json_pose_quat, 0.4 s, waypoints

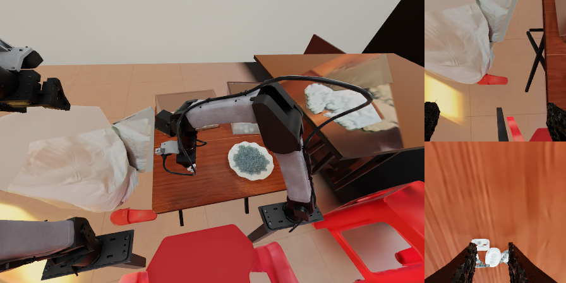R 245 24 28, 2 3 -100, 99 -14 2, 30. L 273 348 306, 44 -2 -90, -3 -100 1, 94. Camera -104 28 577, 62 -17 -77, -19 -98 7
{"right": {"position": [0.245, 0.024, 0.028], "rotation": [0.005, -0.756, -0.655, -0.017], "gripper": 0.030}, "left": {"position": [0.273, 0.348, 0.306], "rotation": [0.008, 0.974, -0.014, 0.225], "gripper": 0.094}}

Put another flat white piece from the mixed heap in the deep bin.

{"right": {"position": [0.233, 0.020, 0.001], "rotation": [-0.005, -0.757, -0.653, 0.016]}, "left": {"position": [0.273, 0.347, 0.306]}}
